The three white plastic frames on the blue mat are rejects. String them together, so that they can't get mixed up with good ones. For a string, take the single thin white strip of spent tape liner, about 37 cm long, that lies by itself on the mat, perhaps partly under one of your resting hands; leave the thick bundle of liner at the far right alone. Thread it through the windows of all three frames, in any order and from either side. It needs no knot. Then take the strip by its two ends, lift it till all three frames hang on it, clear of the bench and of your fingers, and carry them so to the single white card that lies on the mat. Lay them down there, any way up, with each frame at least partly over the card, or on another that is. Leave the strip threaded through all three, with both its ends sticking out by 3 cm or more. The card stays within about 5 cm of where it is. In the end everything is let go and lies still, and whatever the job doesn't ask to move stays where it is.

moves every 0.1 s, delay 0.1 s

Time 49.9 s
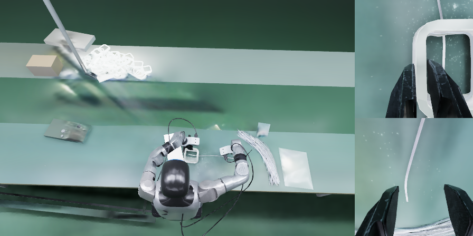C559 R597787354522597503491499600043e581726309 L530789366550586491487498401009e476745335

R523500493500500490500 L500506501
R524500492500500489500 L500506500
R523500492500500489500 L500505500
R517499494500500492500 L500504499
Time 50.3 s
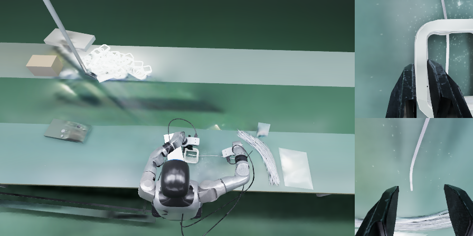C559 R602787352531595503490500599043e581726308 L530790367550586492487498401009e477745335

R512498495500501495500 L499504499500500502518
R508498496500501497500 L499504499500500502518
R507499497 L499504499500500502513
R507499497 L500502499
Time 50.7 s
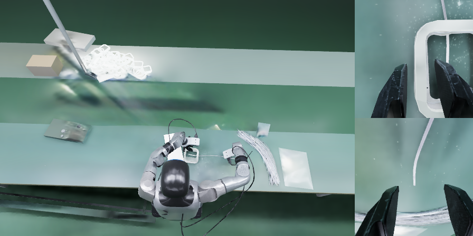C559 R604787351535594504488501599043e582726307 L530791366549587492487498401025e477745335

R507499497
R506499498
R504499499
R503499499 L500494499
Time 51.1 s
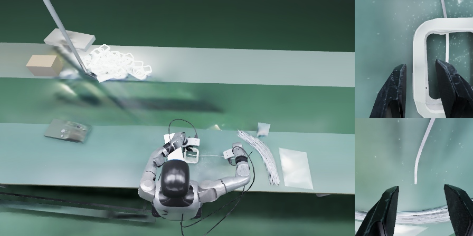C559 R605787351536593503489501599043e582726307 L530791366548587491487498401025e477745335

L500490499500500499500
L501486497500500498500
L502486498
L502488495500500497500
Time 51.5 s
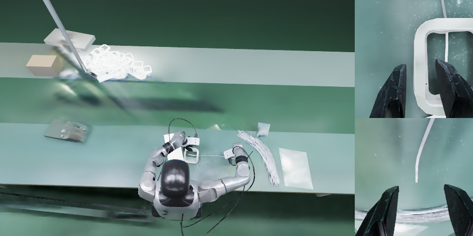C559 R606787351536593503490501599043e582726307 L530789366548587493488499401025e476745335

L501490493499500497500
L501491492499500497500
L502493492
L501494493499499497500
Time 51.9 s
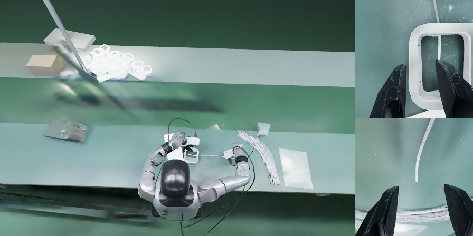C559 R606787351536593503490501599043e582726307 L529786365550586493488499401025e474745336

L501494494
L501494494
L501494495
L500496495499500498505
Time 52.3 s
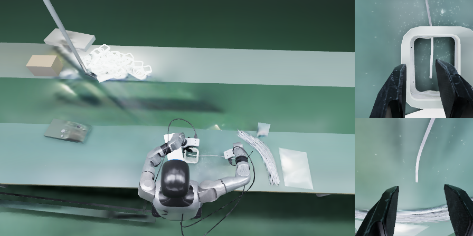C559 R606787351536593503490501599043e582726307 L529784362551586493488499401025e472746335

L500498495499499497505
L501498494499499497500
L501498493
L501498494
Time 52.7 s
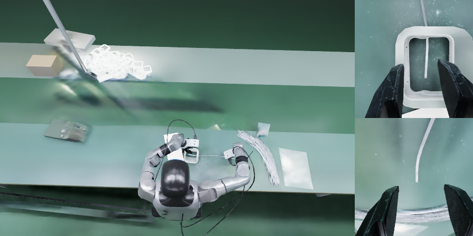C559 R606787351536593503490501599043e582726307 L529785361552585493489498401030e471747335

L500498494500499497500
L500498494
L500497495
L501497497
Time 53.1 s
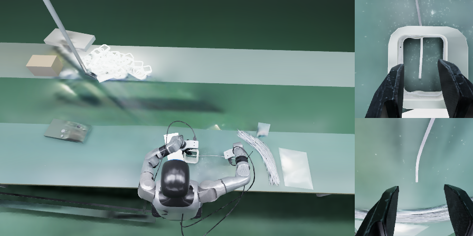C559 R606787351536593503490501599043e582726307 L529785359553584493490499401030e470748334

L501498499
hold
hold
hold
hold
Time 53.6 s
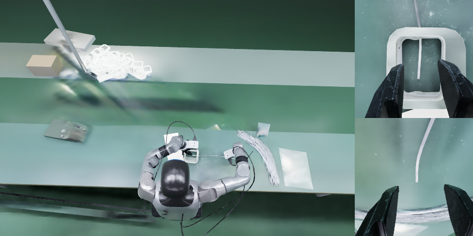C559 R606787351536593503490501599043e582726307 L529784359554584493490499401030e469749334

hold
hold
hold
hold
R503504500500500500484 L500505500500500500490
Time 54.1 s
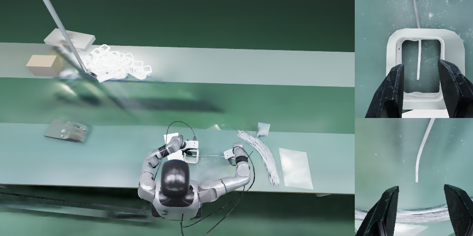C559 R606787351536593503490501599043e582726307 L529784358554584493490498401030e469749334

R506507500500500499484 L500510500500500500490
R508509500500500499491 L500513500500500500494
R507509500 L499513501
R508508500500499499500 L500512501
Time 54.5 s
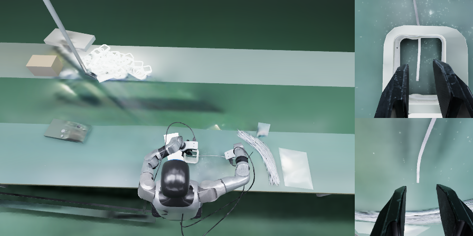C559 R608789351537593503490501599027e582727308 L529787358555583492490497401020e469750333

R506506500 L500510502
R504507500500499499493 L500509501
R502507500500499499493 L499509501
R501508500 L499509501
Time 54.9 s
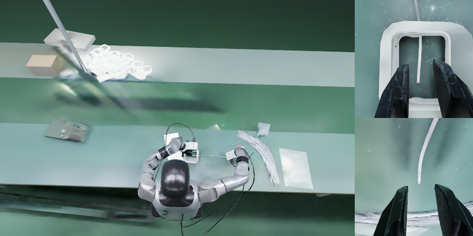C559 R610791351538592504489500599023e581729308 L529790358555583492490497401020e469752333

R501507500 L499509501
R501507500 L499508501
R501506499 L500508500
R501506500 L500508500
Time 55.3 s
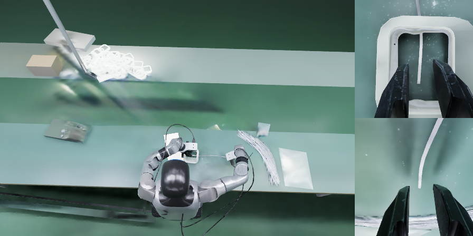C559 R611793350538592504489500599021e581730309 L529792358555583493490498400020e469753332

R501506500500499499500 L500508500
R501506500 L499507501
R501506499 L499507501
R500507500 L499508500
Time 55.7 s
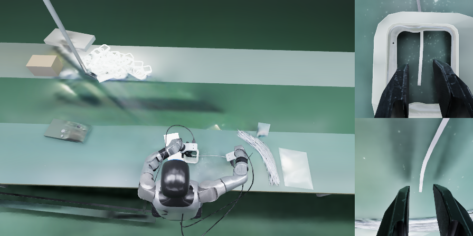C559 R611795350539592505488500599021e581731309 L529794358555583493490498400020e469754332

R500507500 L500508500
R500506500 L500507500
R499506499 L499508500
R498506499 L498508500
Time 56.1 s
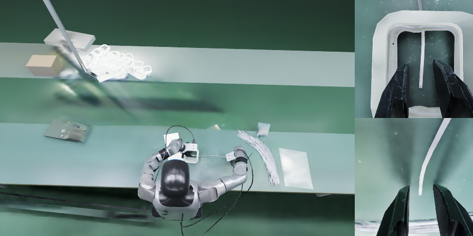C559 R612796351540592505489499599021e580732309 L529795359556582493490499401020e470754331

R497506499 L498507499
R497506498 L497507499
R496506498 L496507499
R496506498 L497507499
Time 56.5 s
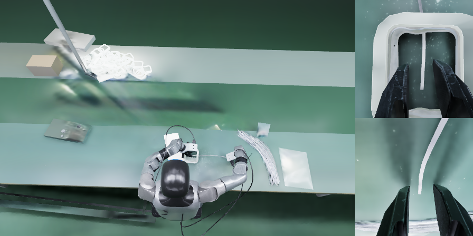C559 R612796351540592505489499599021e580732310 L530795359557582493489499401020e470754331

R496506498 L497507499
R496506498 L496507499
R496506498 L496507499
R496506498 L496507499
R496506498 L496507499
R496506498 L496507499
R496506498 L496507499
R496506498 L496507499
R496506498 L496505499
R496506498 L496504499
R496506498498499501479 L496504499499499503480
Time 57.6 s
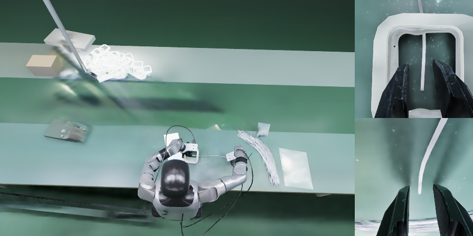C559 R612796351540591505490499599021e580732310 L530795359556582493489499401020e470754331

R496506498498499501479 L497504498499500502480
R495505500499499501492 L497504500500499502493
R493506500499498502500 L497504501
R494505499 L496504501
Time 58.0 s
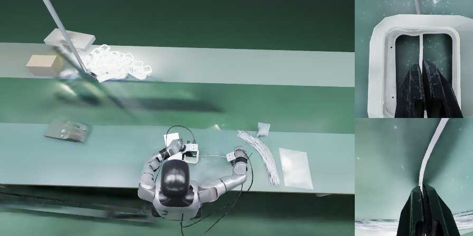C559 R613796351541591504490500600000e580732310 L530795358556582492489498401000e470754331

R494505499 L497504501
R497499500 L499499501501499509500
R499493501 L500493501502499516500
R499492501 L499493502502499516500
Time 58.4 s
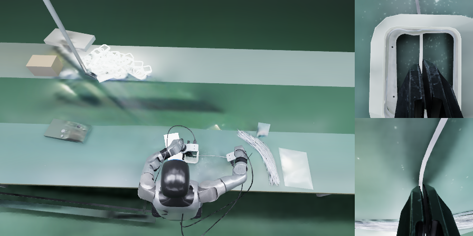C559 R612796351540591505489500599000e580732310 L530795358551586494490499401000e472752332

R499489501 L499490501502500516500
R500486501 L500487499502501519500
R494487503 L497484501503501517500
R489488505 L494485502502501513500
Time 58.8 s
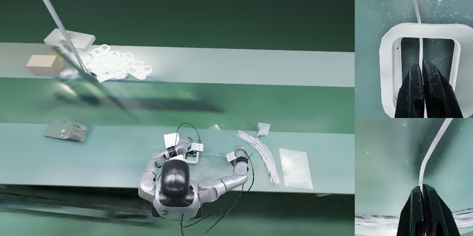C559 R611793350540592503487502599000e581730309 L531790359529596498489501401000e480744335

R491491505 L494490502500500507500
R490492505 L495489503500501501500
R488494505 L494488504499503496500
R486494505 L494485505499504493500
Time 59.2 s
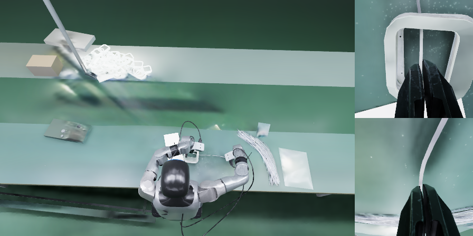C559 R608792350540592503487502599000e581729308 L528787360524597498490501401000e482741335

R487494504 L497486503499504492500
R489494503 L499487500499504493500
R490494504 L499487500499504493500
R491495504 L499487501499504494500
